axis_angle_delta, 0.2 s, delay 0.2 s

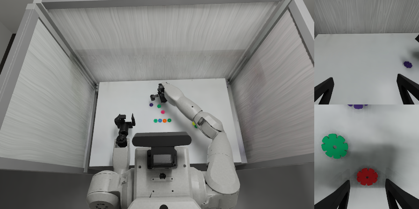R 635 -28 24, 1 0 -100, 96 27 1, 50. L 452 242 163, 94 -1 -35, 0 -100 2, 89. Camera 39 8 1313, 39 1 -92, -1 -100 -2

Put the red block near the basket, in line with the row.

right position: -0.2 0.4 -1.4; rotation: 0.25 0.90 0.36 0.3; gripper: 5.1
